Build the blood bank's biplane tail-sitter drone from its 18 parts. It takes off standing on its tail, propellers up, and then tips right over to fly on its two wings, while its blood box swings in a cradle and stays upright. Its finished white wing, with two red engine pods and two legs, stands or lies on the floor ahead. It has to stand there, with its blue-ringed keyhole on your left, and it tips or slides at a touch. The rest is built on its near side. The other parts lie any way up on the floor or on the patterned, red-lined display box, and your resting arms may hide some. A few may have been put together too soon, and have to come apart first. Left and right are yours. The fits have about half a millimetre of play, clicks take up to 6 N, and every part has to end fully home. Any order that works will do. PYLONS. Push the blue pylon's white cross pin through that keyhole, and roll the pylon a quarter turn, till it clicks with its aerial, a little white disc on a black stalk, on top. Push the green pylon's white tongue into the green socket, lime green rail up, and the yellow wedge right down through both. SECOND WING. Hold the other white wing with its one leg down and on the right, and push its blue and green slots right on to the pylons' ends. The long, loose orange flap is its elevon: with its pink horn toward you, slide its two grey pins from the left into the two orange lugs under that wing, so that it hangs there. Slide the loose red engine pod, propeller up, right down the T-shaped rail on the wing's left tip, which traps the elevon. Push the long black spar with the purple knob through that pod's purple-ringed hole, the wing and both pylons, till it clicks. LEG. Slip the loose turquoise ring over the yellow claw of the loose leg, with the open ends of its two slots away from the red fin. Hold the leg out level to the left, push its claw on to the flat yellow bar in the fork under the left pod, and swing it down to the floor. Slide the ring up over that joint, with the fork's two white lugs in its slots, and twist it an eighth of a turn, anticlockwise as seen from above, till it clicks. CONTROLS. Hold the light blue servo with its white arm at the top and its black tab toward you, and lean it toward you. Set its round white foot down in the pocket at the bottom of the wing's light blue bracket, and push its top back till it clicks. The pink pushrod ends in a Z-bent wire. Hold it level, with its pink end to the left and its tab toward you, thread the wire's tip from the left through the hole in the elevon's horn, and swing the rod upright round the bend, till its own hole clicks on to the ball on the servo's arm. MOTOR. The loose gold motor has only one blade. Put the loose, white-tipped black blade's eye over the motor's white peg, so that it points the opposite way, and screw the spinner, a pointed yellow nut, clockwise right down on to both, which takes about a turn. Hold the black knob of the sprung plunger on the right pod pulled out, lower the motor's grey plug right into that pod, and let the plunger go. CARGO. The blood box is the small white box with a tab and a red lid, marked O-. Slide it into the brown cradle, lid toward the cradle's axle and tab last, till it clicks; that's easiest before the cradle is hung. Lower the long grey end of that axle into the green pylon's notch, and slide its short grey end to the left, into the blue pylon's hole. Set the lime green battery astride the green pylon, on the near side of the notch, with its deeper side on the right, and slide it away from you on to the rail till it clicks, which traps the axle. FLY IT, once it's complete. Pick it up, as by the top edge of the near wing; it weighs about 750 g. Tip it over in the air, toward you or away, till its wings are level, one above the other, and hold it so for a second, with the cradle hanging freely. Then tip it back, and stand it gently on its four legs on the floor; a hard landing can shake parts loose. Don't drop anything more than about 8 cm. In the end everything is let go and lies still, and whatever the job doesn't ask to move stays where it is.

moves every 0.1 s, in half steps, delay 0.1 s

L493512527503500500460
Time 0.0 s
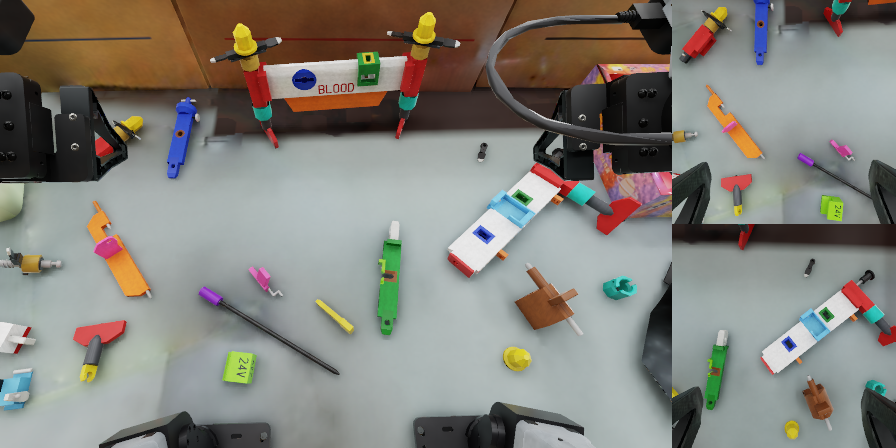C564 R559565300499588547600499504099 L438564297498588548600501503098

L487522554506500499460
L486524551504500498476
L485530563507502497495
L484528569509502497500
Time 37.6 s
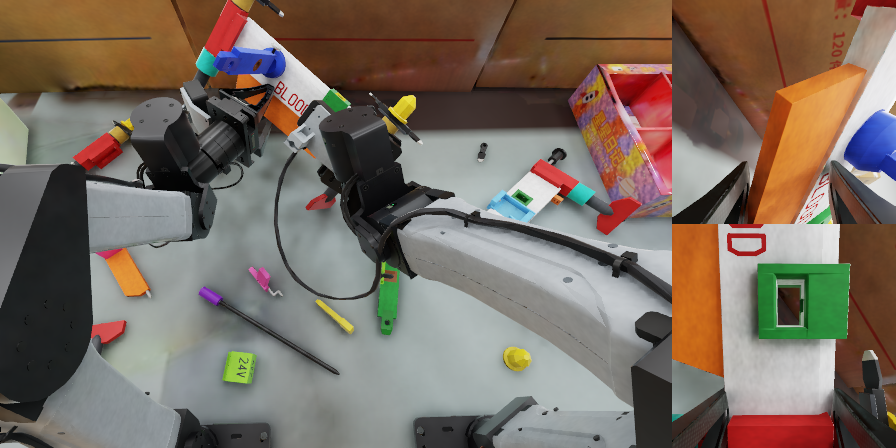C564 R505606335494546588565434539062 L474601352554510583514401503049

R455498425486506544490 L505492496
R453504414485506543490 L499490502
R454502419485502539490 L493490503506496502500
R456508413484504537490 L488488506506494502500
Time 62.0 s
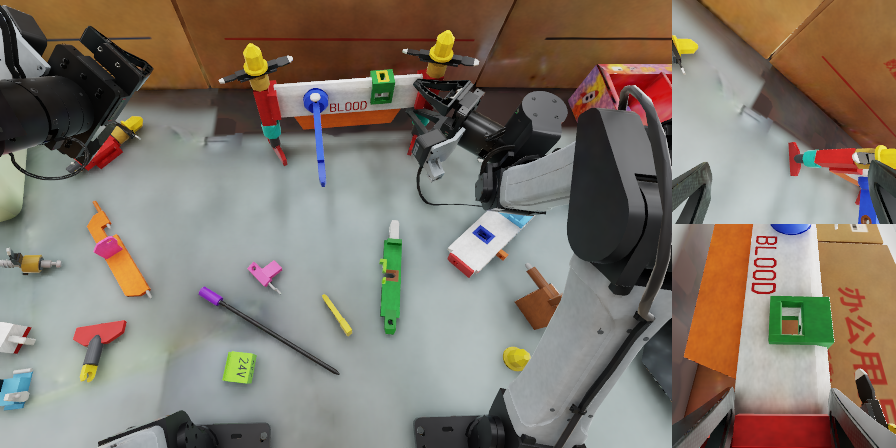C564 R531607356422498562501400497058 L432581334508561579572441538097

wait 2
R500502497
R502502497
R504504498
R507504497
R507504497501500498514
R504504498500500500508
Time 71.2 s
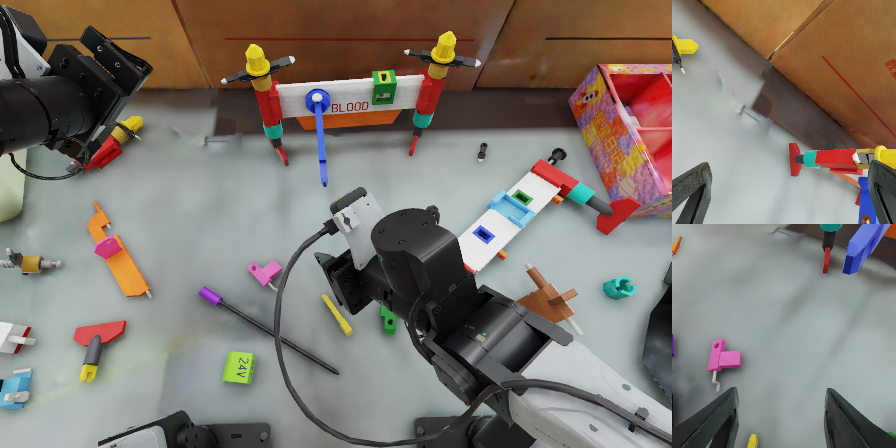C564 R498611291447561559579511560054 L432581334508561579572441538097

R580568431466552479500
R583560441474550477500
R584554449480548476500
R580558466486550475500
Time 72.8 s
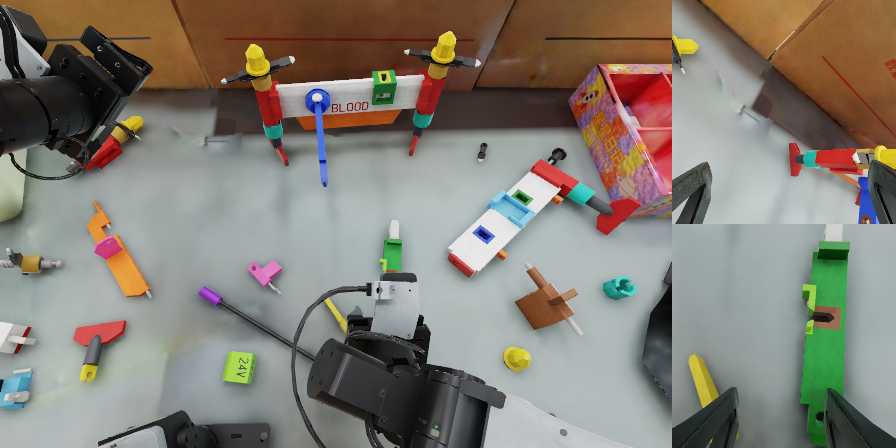C564 R514629275494572569600508499054 L432581334508561579572441538097

R545504505518518485500
R540502506513514485500
R539500507511512484500
R537502506508508481500
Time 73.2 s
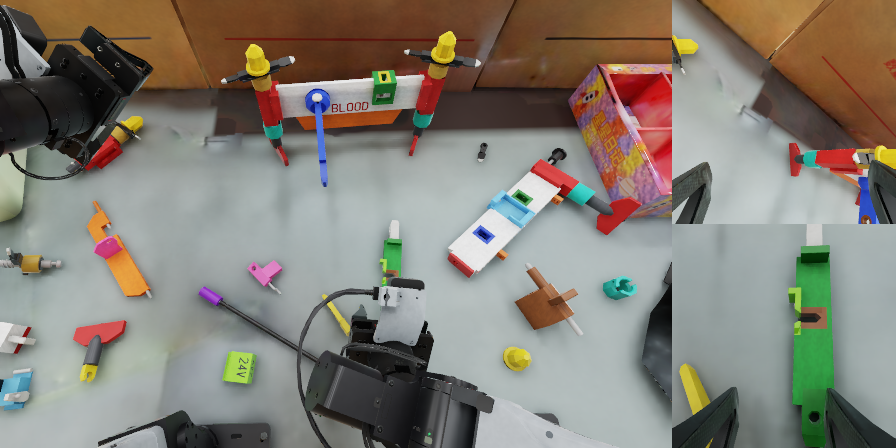C564 R515629275498569572599510493054 L432581334508561579572441538097

R535502505508506481500
R529502503506504485500
R522502503504502488500
R513502502503502492500
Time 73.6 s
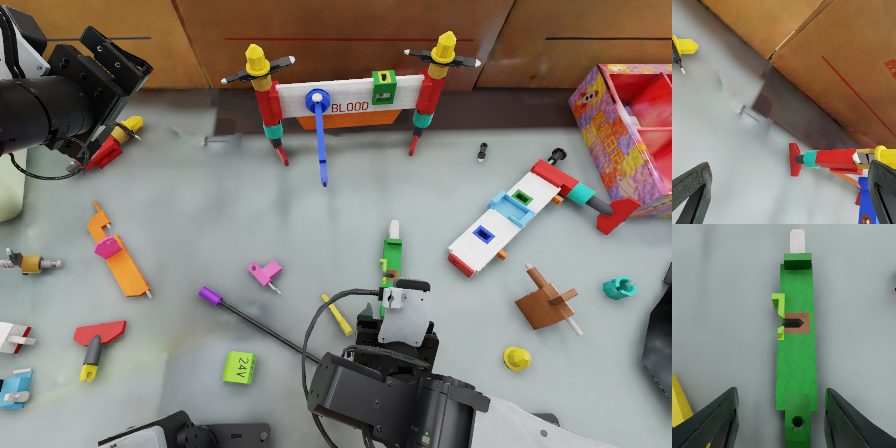C564 R518629276503567574599505491054 L432581334508561579572441538097

R506500502
hold
hold
hold
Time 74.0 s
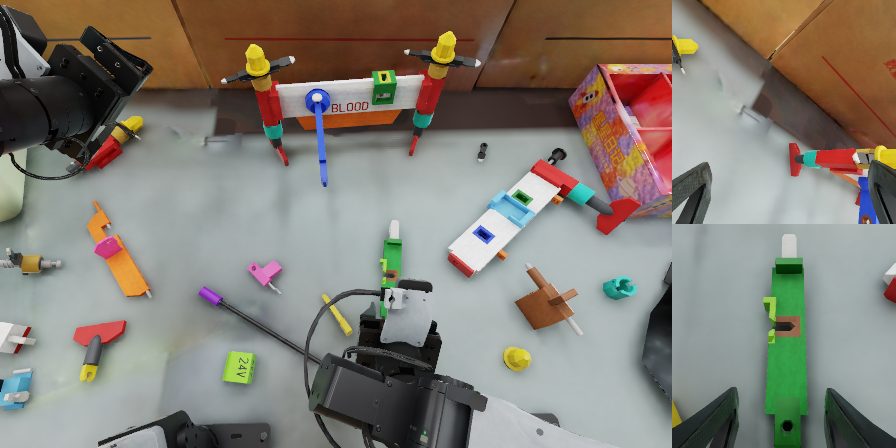C564 R519629276506566575600502490054 L432581334508561579572441538097

R501512508502500501500
R507522517503502502500
R504520515
R495514521504500505500
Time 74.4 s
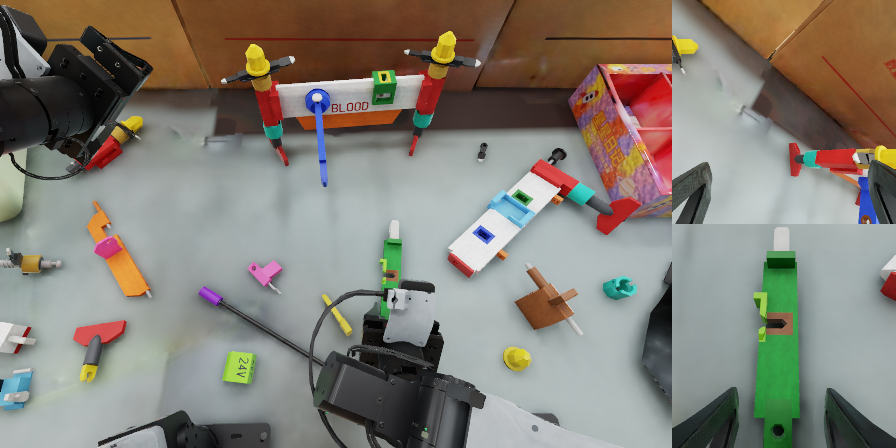C564 R522632276508566575599501489054 L432581334508561579572441538097

R484508523504496508500
R487512525504496505500
R486508517502496504500
R481506516501494506500
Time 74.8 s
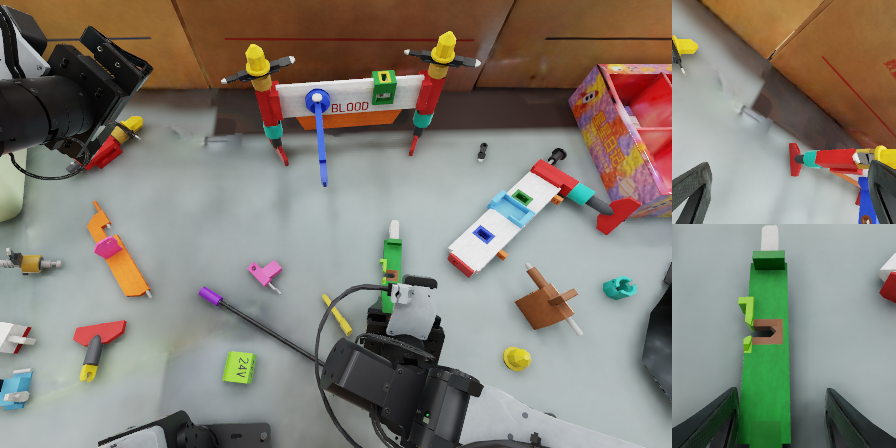C564 R523634279509564576599501488054 L432581334508561579572441538097

R481506516500494507500
R486510517500496507500
R485512514498494506500
R481512513498494506500
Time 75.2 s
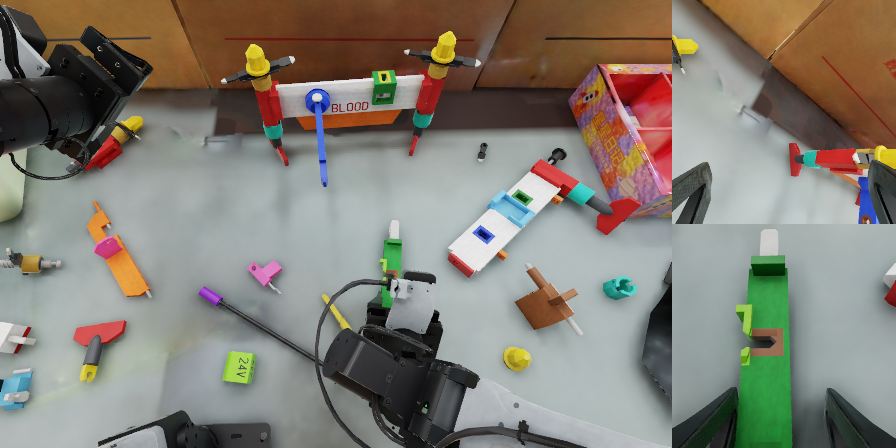C564 R523636282509563577599501487054 L432581334508561579572441538097

R480506511498494506475
R481504506498494506475
R483502503498494506487
R484502501497494505500
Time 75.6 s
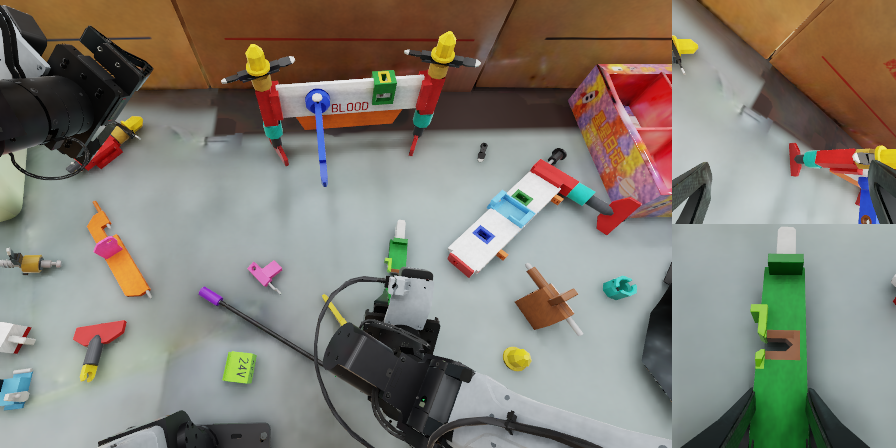C564 R522636283509563577599502488030 L432581334508561579572441538097

R487502501497496505500
R487502501497496505500
R487502501497496505470
R488502499497496505470
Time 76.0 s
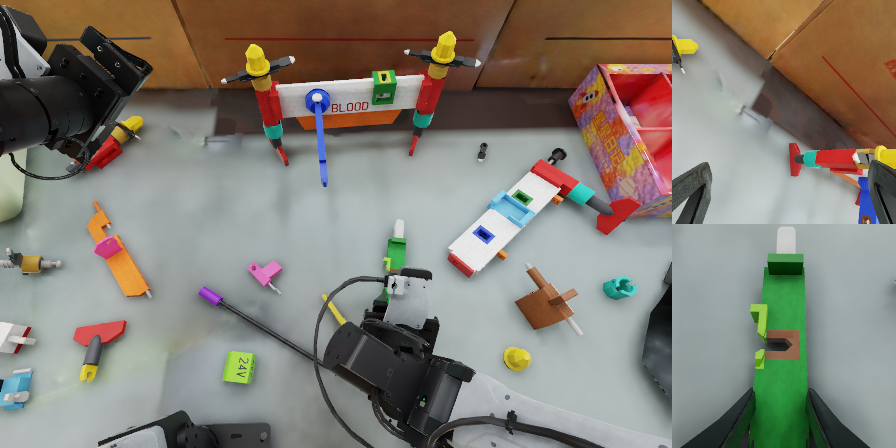C564 R522636283508563577599502488030 L432581334508561579572441538097

R491502499498496503471
R494502498496498502471
R497504498496498502471
R497502498
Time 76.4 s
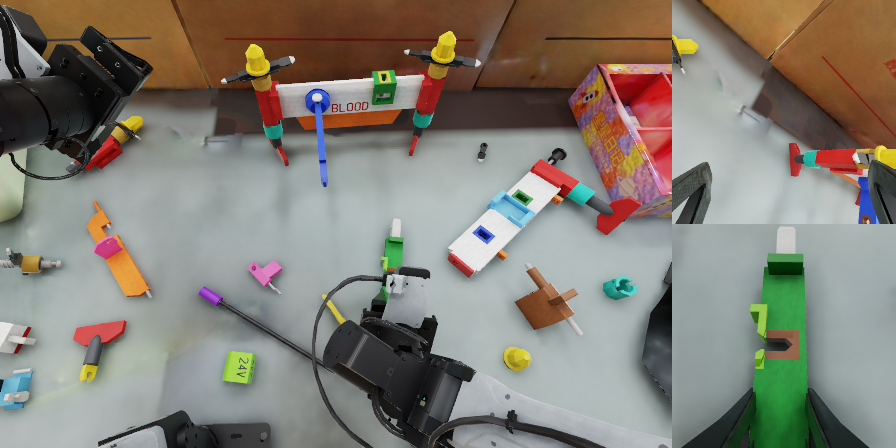C564 R521636283506563577599503489030 L432581334508561579572441538097

hold
hold
hold
hold
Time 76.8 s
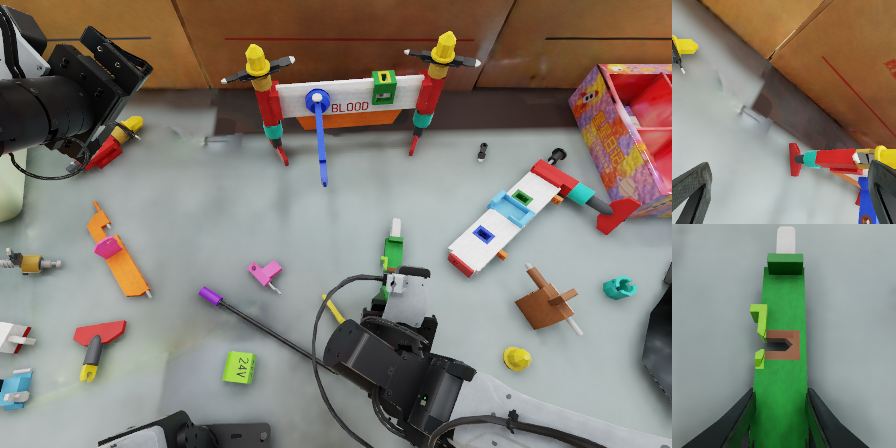C564 R521636283506563577599504489030 L432581334508561579572441538097

hold
hold
hold
hold
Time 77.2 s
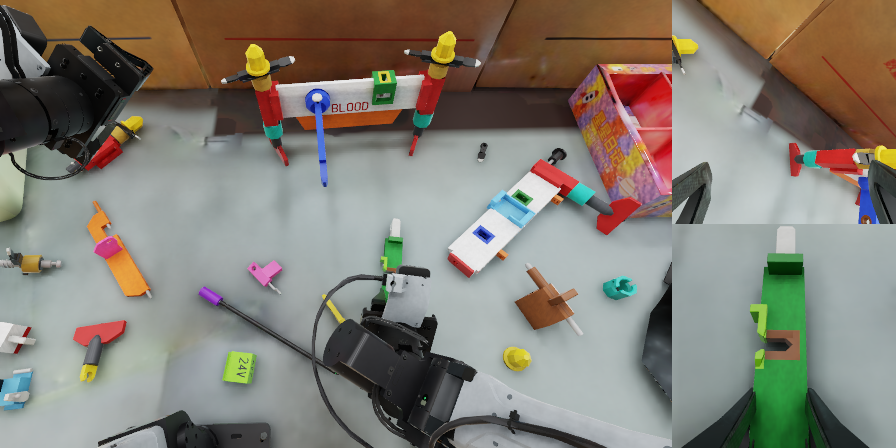C564 R521636283506564577599504490030 L432581334508561579572441538097

hold
hold
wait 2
R498498499 L528508505500504507460
R498492499 L557514513498508513460
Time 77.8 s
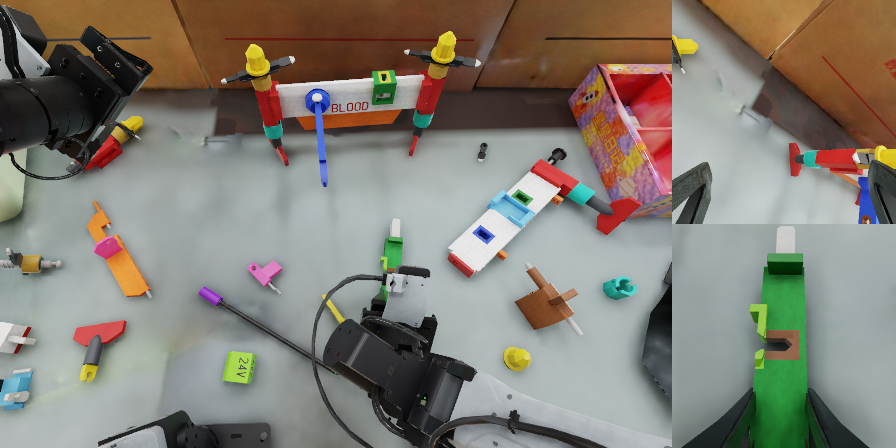C564 R521636283506564577599504490030 L432581334508561579572441538087

R498492499 L554514511498506513460
R500488500 L559518507497506518476
R503484502 L555522505500504522487
R504480505 L564524506499504526500
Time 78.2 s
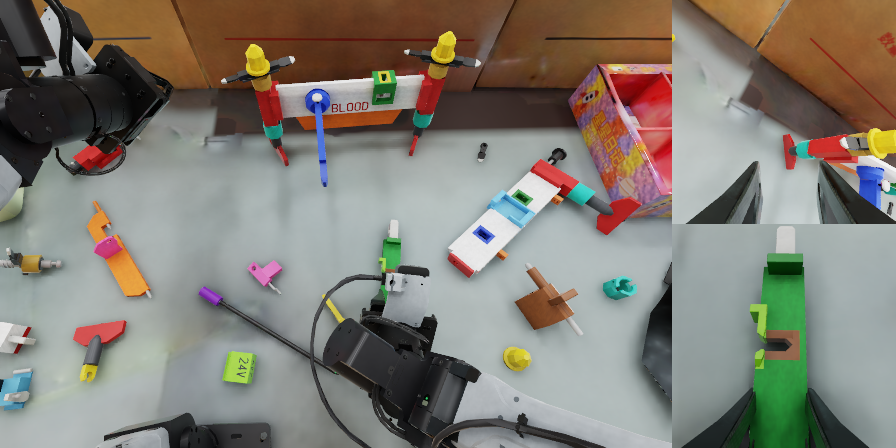C564 R520636283504566575599504491030 L442583335509563578577447534035

R504476505503504502490 L577522502501508527500
R503472507504506505490 L570518500503506531500
R503466509506508509490 L564520496503504531500
R504464512506512516490 L565516491505504531500
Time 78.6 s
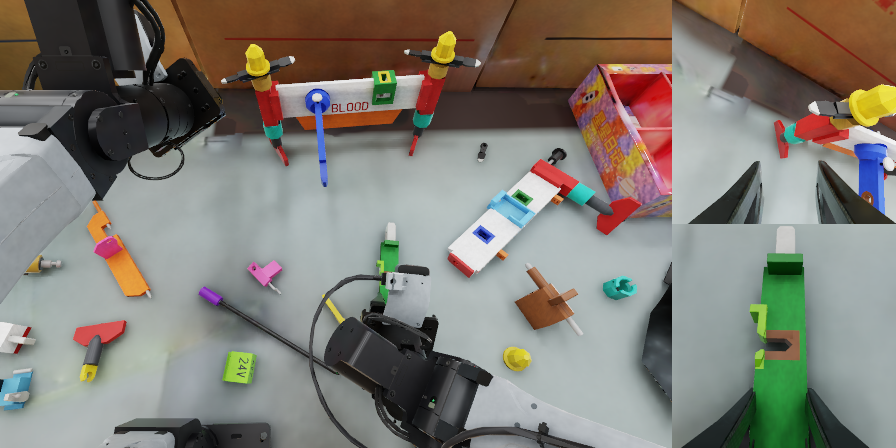C564 R520635281501569572600506492030 L458587336507564576586457529034

R501460516504516525490 L564512489507504532500
R500460517505518528490 L561510486508502530500
R496456517504520537490 L559506482511502530500
R494454513503520541490 L559506478511502530500
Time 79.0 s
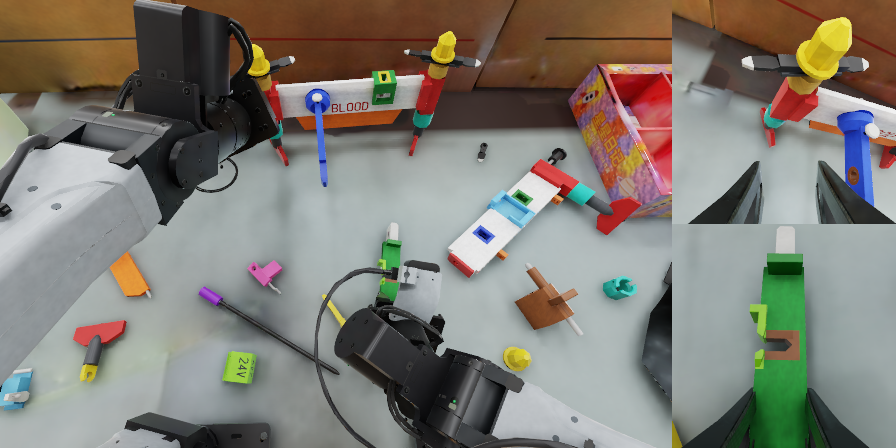C564 R520632281496572569598517488030 L472590333503564577593469522034

R495460514504518532490 L536504484510500524500
R494456513502518536490 L534500482511500522500
R494452513501520540490 L535500478513500524500
R491446516501520547490 L549502468513502526500
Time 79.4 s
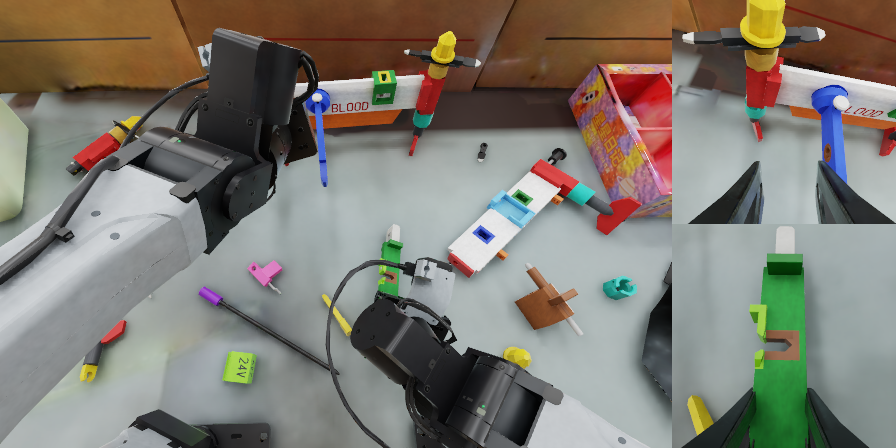C564 R519628280486574566592534481030 L482591330500561579596479517034

R486446520503520548490 L558500462513506526500
R482458529502518543490 L544508465514502525500
R476464537503516541490 L532518469514500522500
R474460548506514541490 L518524474513498519500
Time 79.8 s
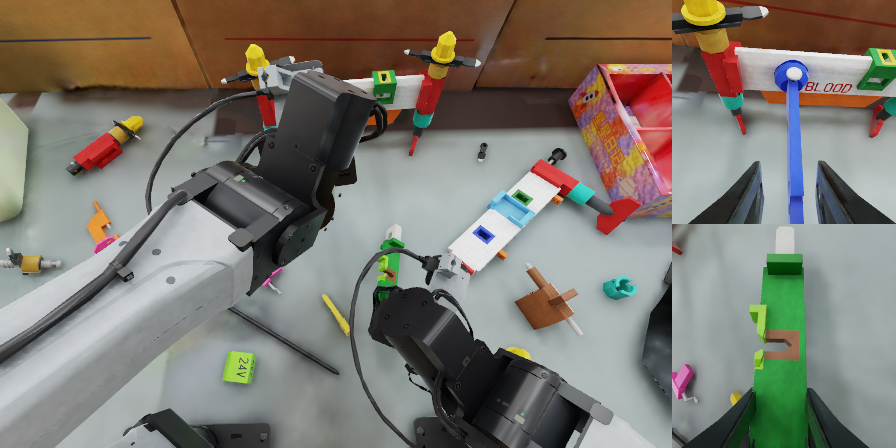C564 R518624280475573563581552472030 L493592324499556583599489509034

R469454554509512543490 L514520480512498514500
R469448559513512544490 L502510490510496510500
R468444560516510543490 L497502498508494506500
R471440563519510543490 L492500501505494503500
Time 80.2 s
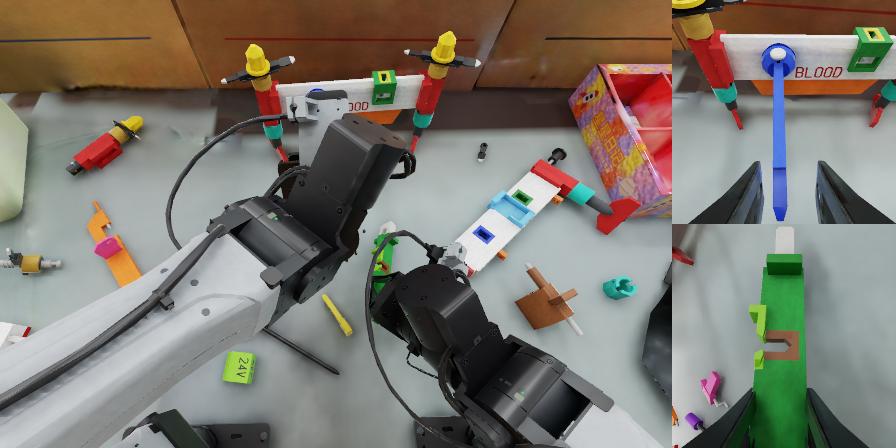C564 R516623284465571561569564465030 L497595320497552585600494507034

R477440564519510543490 L493504500502496504500
R483436563520510541490 L494506498
R485436563521508539490 L494506498
R489436558524506536490 L495508497
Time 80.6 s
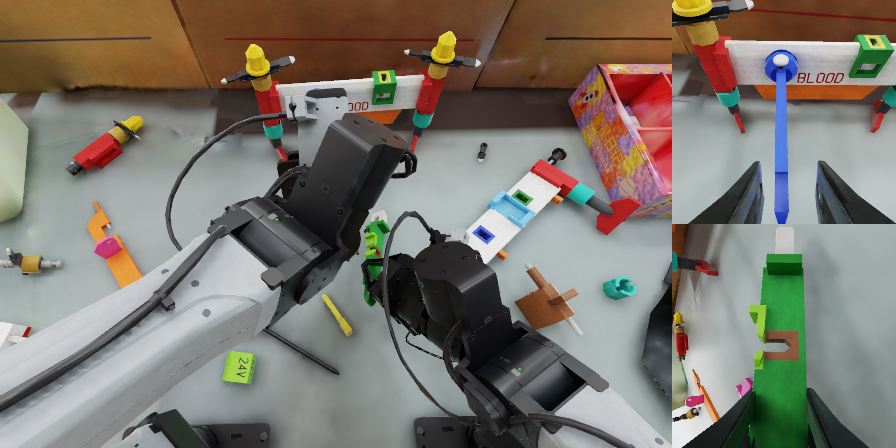C564 R514620290455564562555575462030 L496594321495551586599495508034

R492440553524506532490 L497508498
R494444547523506526490 L498506499
R497454539521506519490
R500462534519506515490
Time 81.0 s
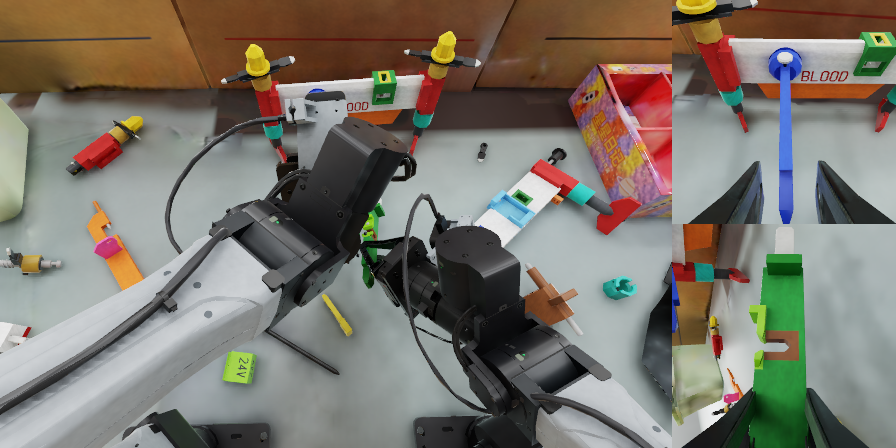C564 R512615294446555564543583465030 L496595320494551586599496509034

R505462535520508514490
R508462535520508514490
R509462536520508514490
R510466534518508513490
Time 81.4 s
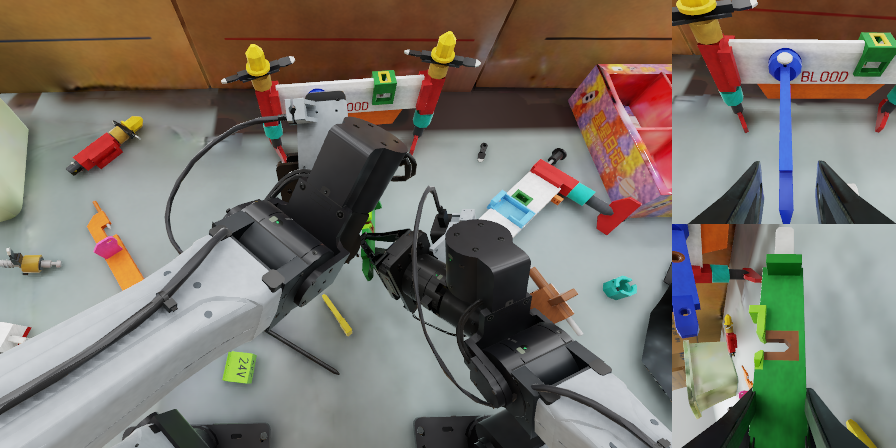C564 R512612296442550564538586467030 L496595320494551586599496509034

R509470528517508507490
R507474525517508504490
R508478523516510501490
R508478523516510501490
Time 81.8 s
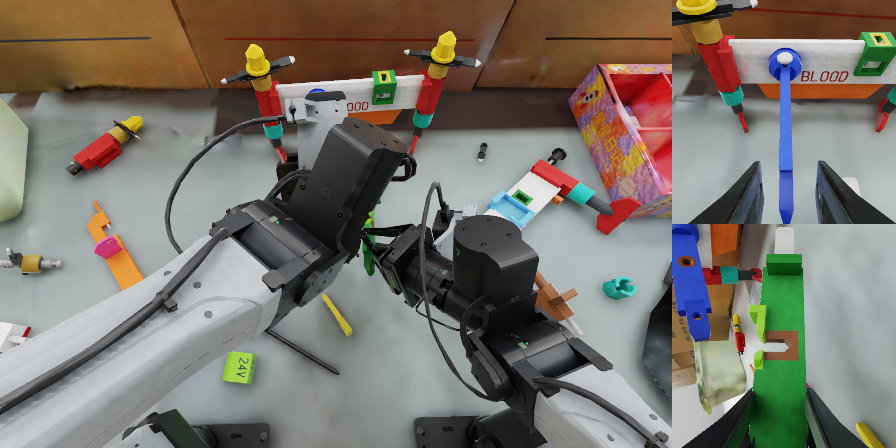C564 R512611297440547564535588468030 L496595320494551586599496509034

R511480522514510500490
R511480522514510500490
R510482521514510500490
R509486519512508501490
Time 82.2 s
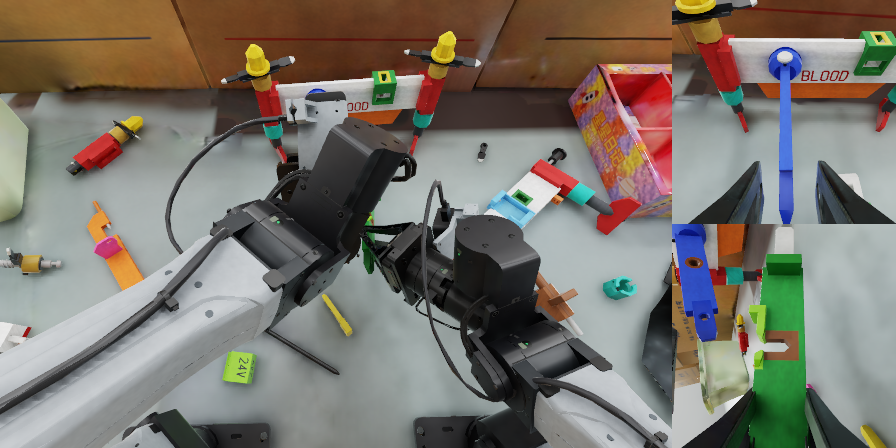C564 R512610298440545566534589469030 L496595320494551586600496509034

R506490512507506500490
R504492508504504501490
R502496504
hold
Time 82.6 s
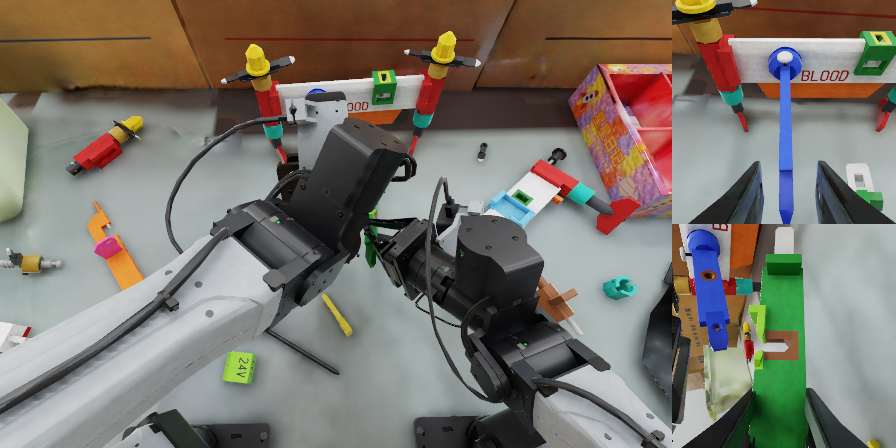C564 R513608300442543569533590472030 L496595320494551586600496509034

hold
hold
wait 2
R504492505503498507490
R507480515504498515490
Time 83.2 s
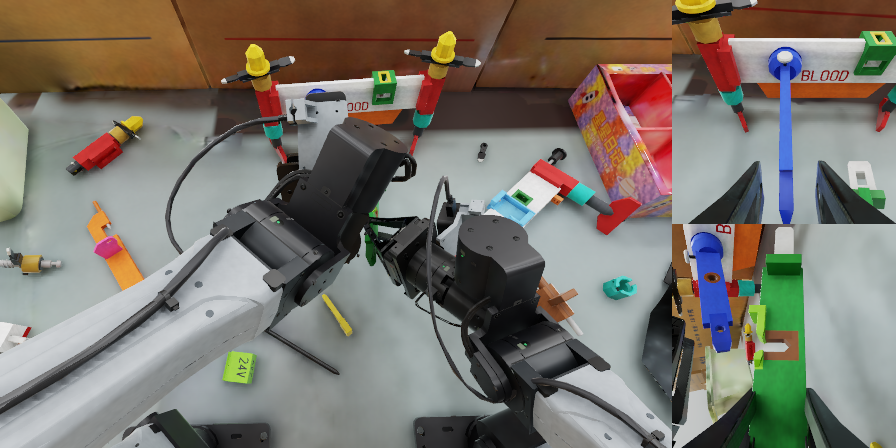C564 R514608301442542570532591472030 L496595320494551586600496509034

R511470520508496520490
R505462518513490524490
R502456514516488523490
R502452511517484524490
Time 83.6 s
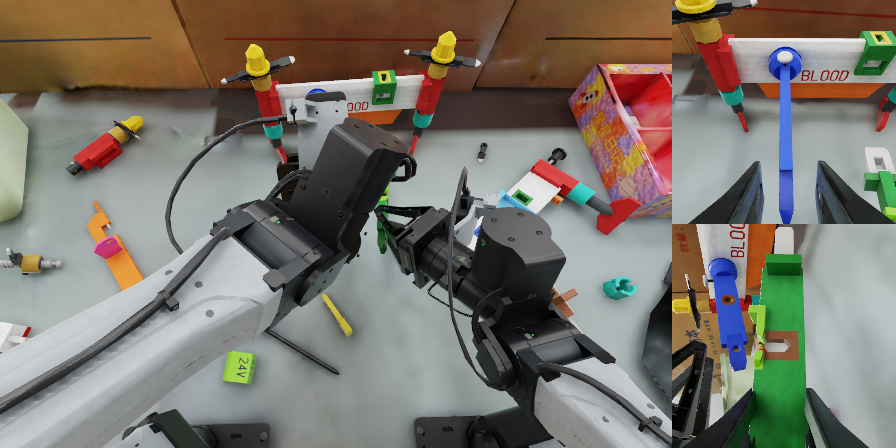C564 R518605304441535573524594474030 L496595320494551586600496509034

R497456515517484521490
R493462520515484520490
R488468524515484518490
R489466526517484517490
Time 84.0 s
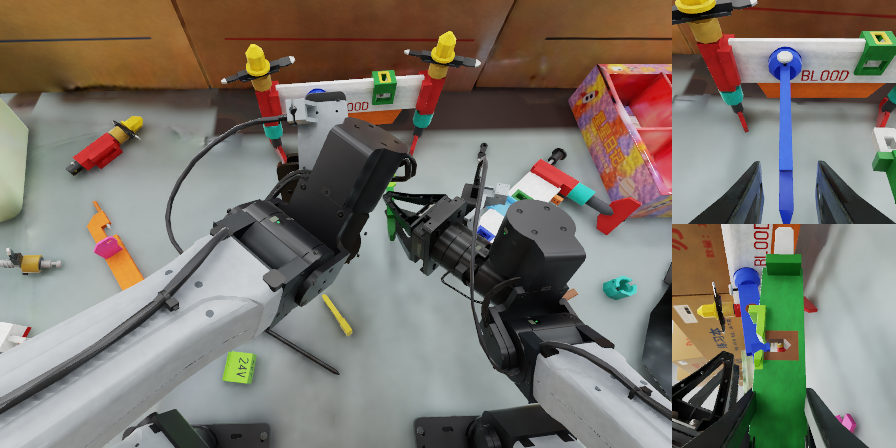C564 R520602308436526573515596479030 L496595320494551586600496509034

R491464530519484515490
R493460531521486515490
R494456530524486512490
R495454528525486510490
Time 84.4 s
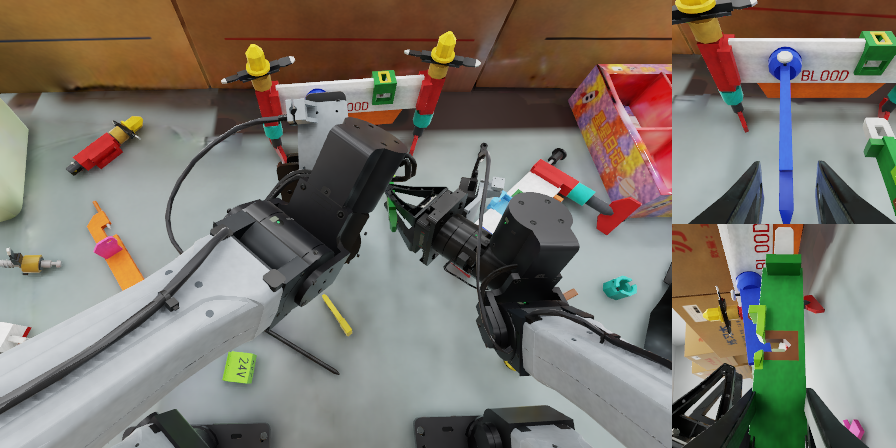C564 R521604312432521571509598480030 L496595320494551586600496509034

R496458524523488509490
R495464521519488508490
R496470517517488507490
R496472517515490506490
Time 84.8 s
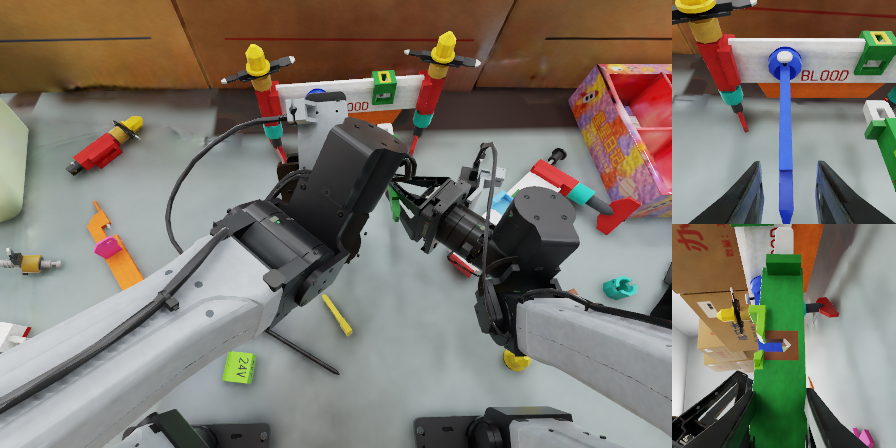C564 R521602315430514570505599486030 L496595320494551586600496509034

R497476515515490506490
R498478513514490505490
R500482514514490505490
R500482514514490505490
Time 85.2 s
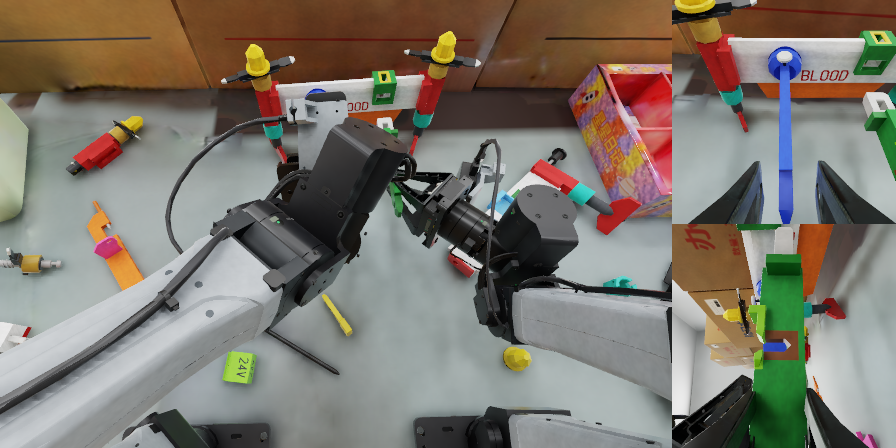C564 R522602317428509569503599489030 L496595320494551586600496509034

R499484512515490503490
R499486512515490503490
R500486510515490503490
R500488510512490504490
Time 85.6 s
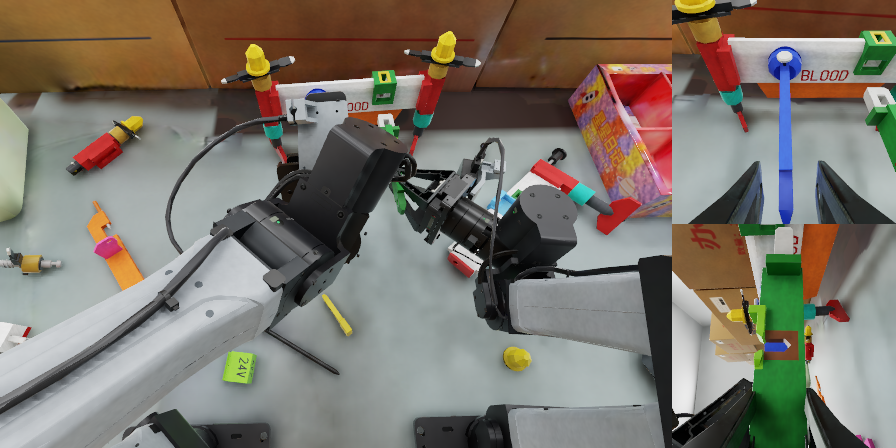C564 R523602318426506567501600492030 L496595320494551586600496509034

R501490508512490504490
R501490508513490502490
R499490512512492501490
R496488517510494500490
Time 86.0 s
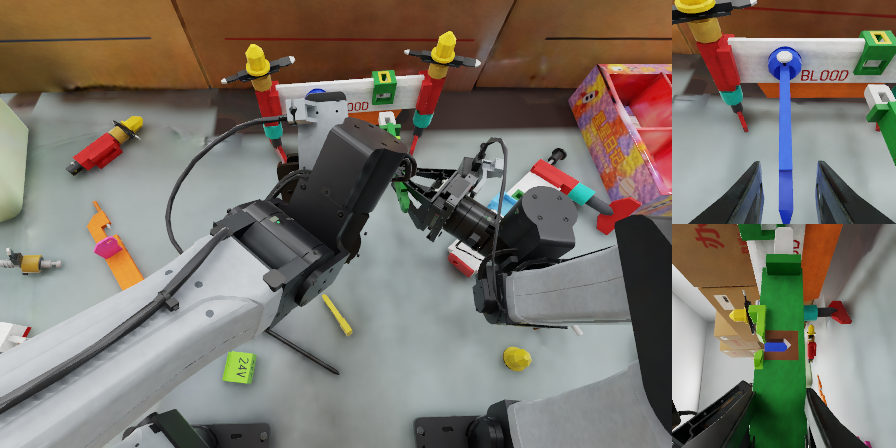C564 R524603320425503566499600495030 L496595320494551586600496509034

R493486520507494500490
R492490521506494499490
R491494520
R491498513
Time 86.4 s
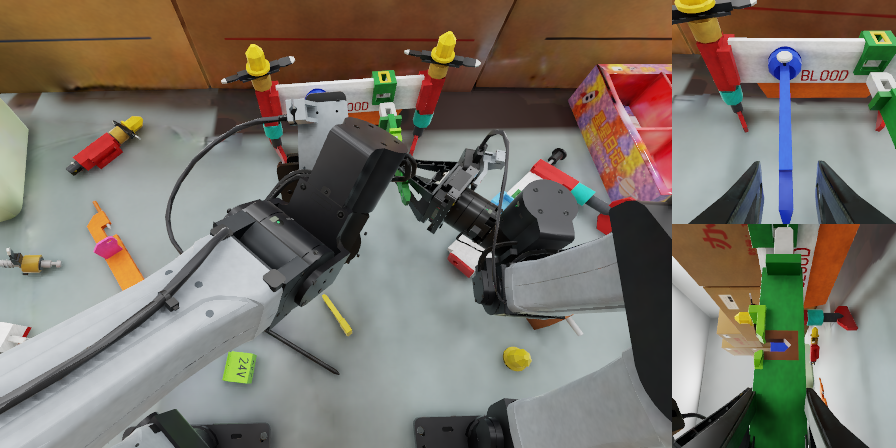C564 R524602322424500565499600499030 L496595320494551586600496509034

R493502507
R492504504
R492504504
R492504504
R495504504
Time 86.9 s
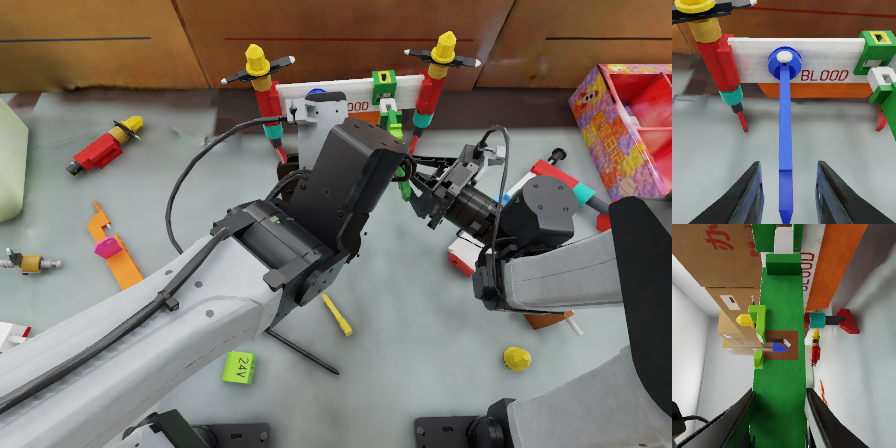C564 R524601323424500565499600499030 L496595320494551586600496509034

R495504504
R497504500
hold
hold
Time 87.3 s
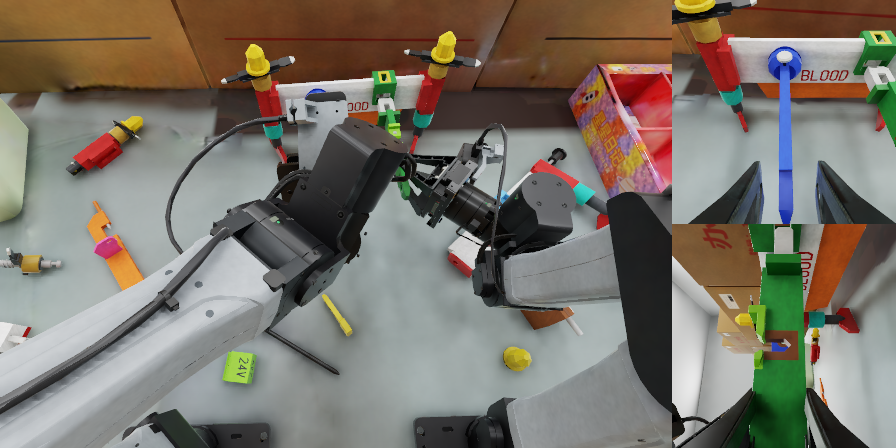C564 R524602324423500564499600499030 L496595320494551586600496509034

hold
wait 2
L496510512502498501500
L493524524
L492530536
